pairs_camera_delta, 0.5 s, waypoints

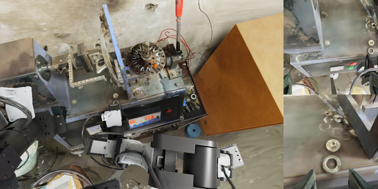R -106 59 700, -11 -74 67, 99 -13 2, 39. L -260 51 473, -8 -30 95, 99 -16 3, 92. Camera 1015, 0 -29 -96

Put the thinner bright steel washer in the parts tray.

R: position x=-2 y=-17 z=+23 rotation rx=-1.8 ry=+0.8 rz=+0.4 grip=+1 | L: position x=+0 y=+0 z=+0 rotation rx=+0.3 ry=-0.2 rz=-0.2 grip=-1
